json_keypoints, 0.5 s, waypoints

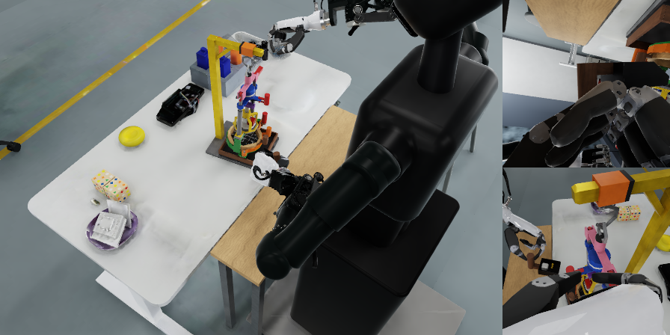R 468 -77 377, 5 85 -53, 100 -5 2, 11, tips -15 127 190, -16 167 199, -26 128 150, -48 134 143, -69 139 137. L 317 87 164, 19 -95 -24, 95 24 -20, 19, tips 57 137 190, 60 178 201, 60 135 146, 80 139 136, 101 145 128. Camera -145 775 1143, 40 -48 -78, -77 -64 0
{"right": {"points": [461.2, -178.7, 440.9, 452.1, -76.5, 376.8, 483.0, -78.0, 377.4], "thumb": [-14.7, 127.5, 189.9], "index": [-16.5, 167.0, 199.2], "middle": [-26.3, 127.5, 149.7], "ring": [-47.7, 133.9, 143.5], "little": [-68.8, 139.3, 137.3]}, "left": {"points": [295.1, 201.4, 193.1, 335.9, 91.8, 160.0, 299.0, 82.5, 167.8], "thumb": [57.3, 136.5, 190.4], "index": [60.1, 178.3, 200.6], "middle": [59.8, 135.4, 146.1], "ring": [79.7, 139.3, 136.2], "little": [100.6, 144.6, 128.3]}}

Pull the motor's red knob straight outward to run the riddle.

{"right": {"points": [442.6, -200.0, 388.8, 432.1, -88.8, 338.8, 479.5, -94.4, 339.2], "thumb": [-14.8, 122.7, 191.1], "index": [-16.2, 171.5, 200.0]}, "left": {"points": [295.1, 201.3, 193.2, 327.0, 89.5, 161.9, 307.9, 84.8, 165.9], "thumb": [57.3, 136.4, 190.4], "index": [60.1, 178.0, 200.5]}}
